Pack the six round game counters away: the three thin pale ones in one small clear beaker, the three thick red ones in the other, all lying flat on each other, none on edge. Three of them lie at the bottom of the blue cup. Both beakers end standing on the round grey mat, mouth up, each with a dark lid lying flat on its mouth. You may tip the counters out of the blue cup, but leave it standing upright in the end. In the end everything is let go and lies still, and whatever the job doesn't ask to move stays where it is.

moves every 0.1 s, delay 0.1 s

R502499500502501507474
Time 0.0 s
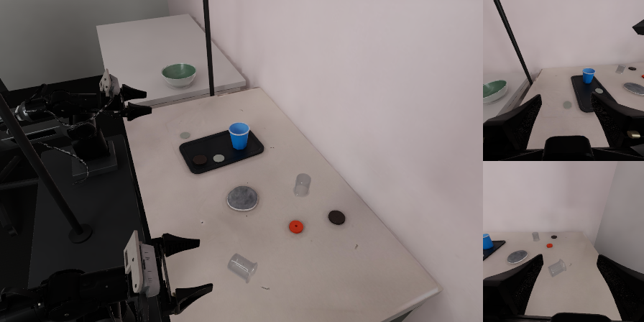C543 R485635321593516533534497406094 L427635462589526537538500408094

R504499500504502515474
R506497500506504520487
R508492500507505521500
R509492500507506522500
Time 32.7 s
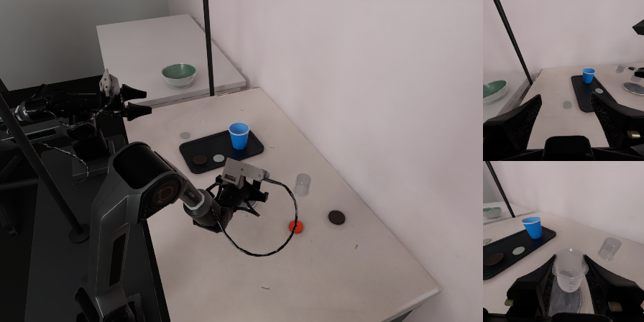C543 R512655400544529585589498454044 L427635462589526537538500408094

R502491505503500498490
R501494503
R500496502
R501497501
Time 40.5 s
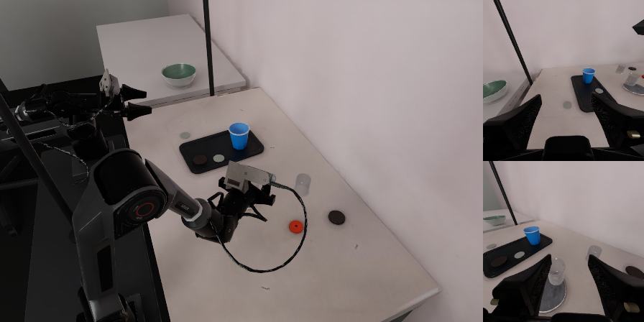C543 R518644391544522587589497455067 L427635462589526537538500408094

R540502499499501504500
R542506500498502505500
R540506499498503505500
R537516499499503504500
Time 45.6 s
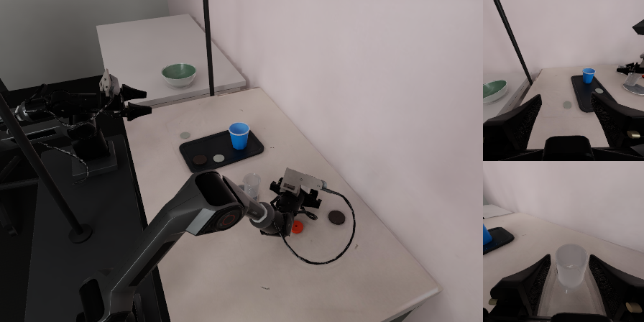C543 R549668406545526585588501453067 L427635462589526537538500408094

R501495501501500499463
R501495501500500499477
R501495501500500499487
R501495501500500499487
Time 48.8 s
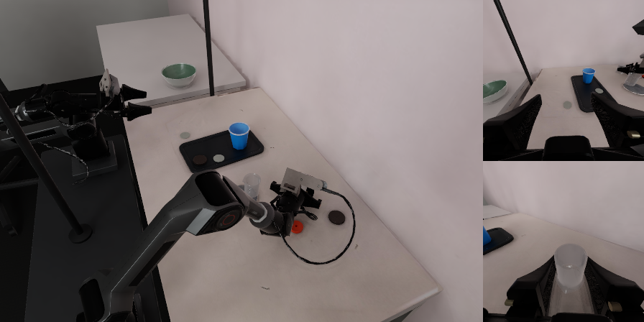C543 R550667406546526585588501452044 L427635462589526537538500408094

R498443491499503502490
R497446486498505503490
R501468478496510506490
R506487473494515510490
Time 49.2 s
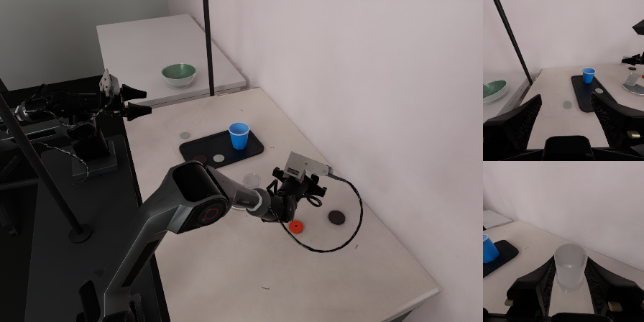C543 R550652403549528583585503448044 L427635462589526537538500408094

R508498469494518512490
R509501467495519514490
R506500466495519514490
R503499466495519513490
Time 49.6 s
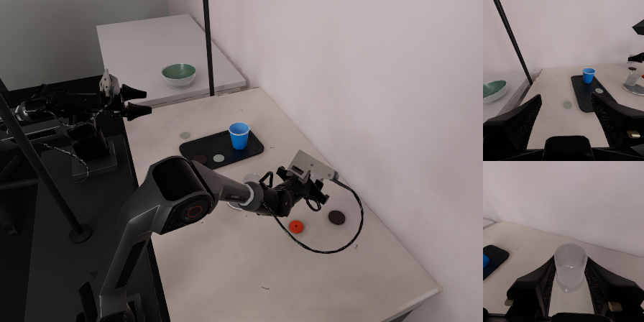C543 R553651393559540570573509433044 L427635462589526537538500408094

R500499466495518513490
R496500466496517514490
R492501467496516514490
R489502466496516515490
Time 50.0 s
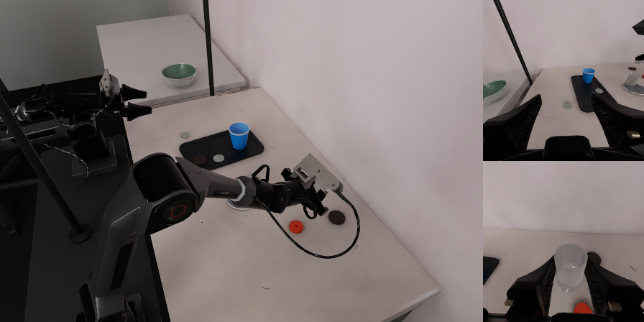C543 R553651383566552555555516418044 L427635462589526537538500408094

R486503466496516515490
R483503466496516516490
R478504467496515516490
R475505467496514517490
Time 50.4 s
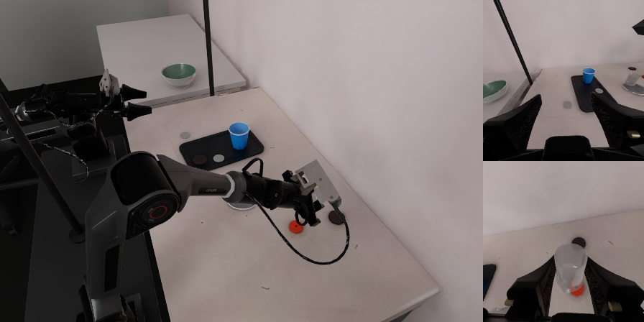C543 R548651371565565540532524408044 L427635462589526537538500408094

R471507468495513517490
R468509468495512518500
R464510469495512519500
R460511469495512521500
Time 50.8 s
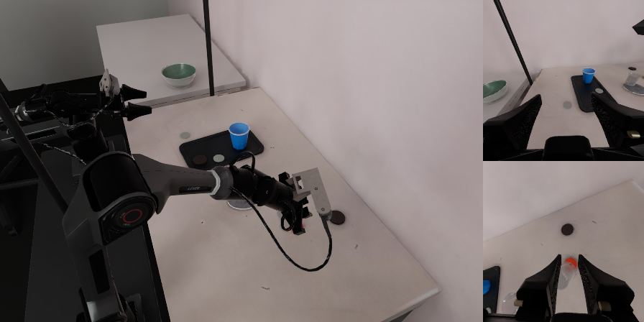C543 R539650363558576530512528405031 L427635462589526537538500408094

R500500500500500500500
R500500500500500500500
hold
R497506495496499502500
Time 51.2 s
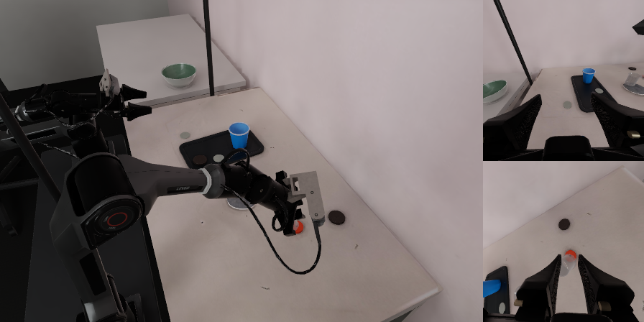C543 R537648362556577531507533406031 L427635462589526537538500408094

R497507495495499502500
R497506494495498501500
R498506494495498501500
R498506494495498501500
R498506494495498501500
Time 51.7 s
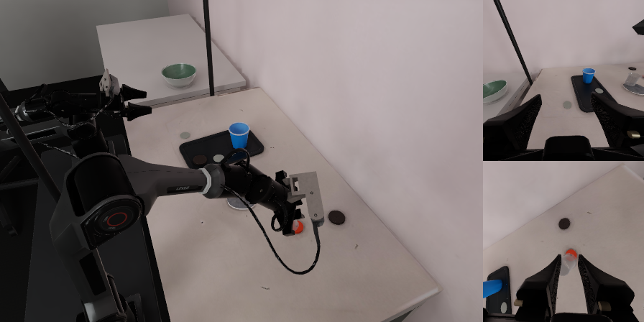C543 R536648362556577531506533406031 L427635462589526537538500408094

R498506494495498501500
R499505495496499501500
R500502498499500500500
R500500500500500500500
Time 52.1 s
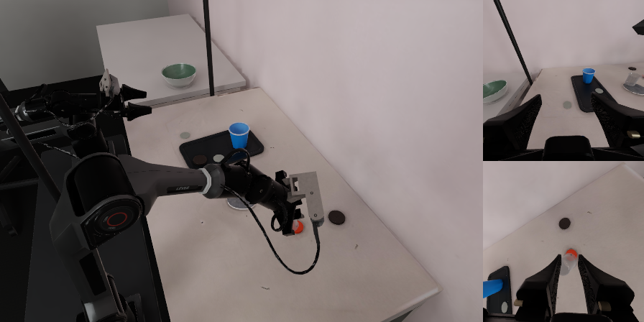C543 R536648363556577531506534406031 L427635462589526537538500408094

hold
R500502498
R500503497497499500500
R500503497496498499500
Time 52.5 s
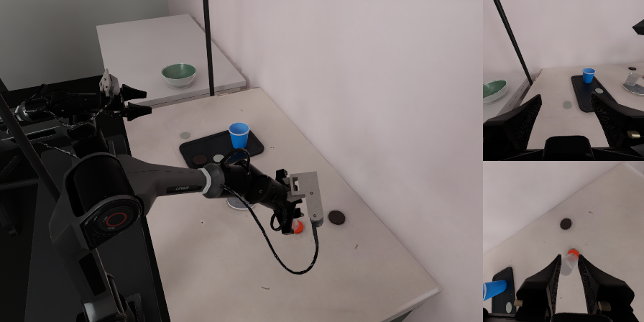C543 R536648363556576532504536407031 L427635462589526537538500408094

R500503497496498499500
R500503497496498499500
R500503496496498499500
R500503496496498499500
